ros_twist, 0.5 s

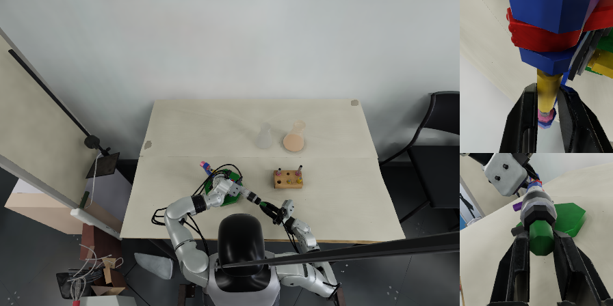R 250 -101 98, 62 79 3, 74 -56 -36, 17. L 384 74 109, 64 12 -76, -67 57 -47, 15. Camera -96 17 1053, 53 1 -85, -3 -100 -3

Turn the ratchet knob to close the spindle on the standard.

right_twist: {linear: {x: 0.001, y: 0.003, z: 0.003}, angular: {x: 0.77, y: 1.01, z: 0.05}}
right_gripper: {position: 0.000}
left_twist: {linear: {x: 0.000, y: 0.001, z: 0.000}, angular: {x: 0.00, y: 0.00, z: 0.01}}
left_gripper: {position: 0.000}
